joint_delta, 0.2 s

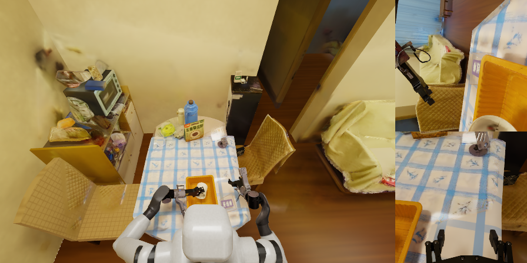R joints -10 28 3 -126 40 58 -12, 454 -246 166, 79 16 -59, 18 -98 -2, 71. L joints -20 37 41 -97 45 -41 -21, 388 -16 134, 19 -92 -35, -15 33 -93, 7. Camera -78 46 1254, 68 -3 -74, -3 -100 1

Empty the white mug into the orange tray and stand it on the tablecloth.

L508460516530688477638493
